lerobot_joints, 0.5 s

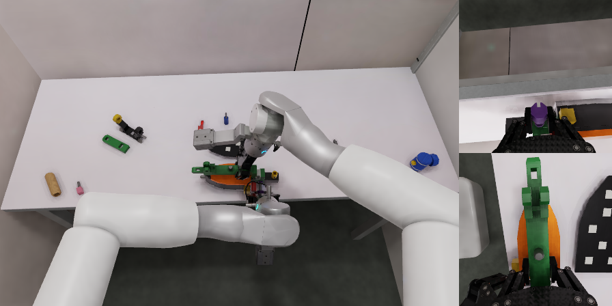R joints 86 15 -99 -61 32 40 59, 510 -23 83, 2 25 -97, 100 -1 2, 26. L joints -80 -3 112 -78 42 8 -69, 458 -87 26, 55 2 -84, 0 100 2, 20. Camera 147 -7 867, 47 1 -88, 0 -100 -1
{"right_j1.pos": 86.0, "right_j2.pos": 15.3, "right_j3.pos": -98.6, "right_j4.pos": -61.5, "right_j5.pos": 31.5, "right_j6.pos": 39.6, "right_j7.pos": 58.9, "right_grip.pos": 36, "left_j1.pos": -79.5, "left_j2.pos": -2.7, "left_j3.pos": 111.9, "left_j4.pos": -77.7, "left_j5.pos": 41.5, "left_j6.pos": 8.2, "left_j7.pos": -69.4, "left_grip.pos": 27}

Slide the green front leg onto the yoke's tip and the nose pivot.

{"right_j1.pos": 86.0, "right_j2.pos": 15.3, "right_j3.pos": -98.6, "right_j4.pos": -61.5, "right_j5.pos": 31.5, "right_j6.pos": 39.6, "right_j7.pos": 58.8, "right_grip.pos": 0, "left_j1.pos": -79.8, "left_j2.pos": -2.4, "left_j3.pos": 111.9, "left_j4.pos": -78.1, "left_j5.pos": 41.4, "left_j6.pos": 8.3, "left_j7.pos": -69.4, "left_grip.pos": 42}
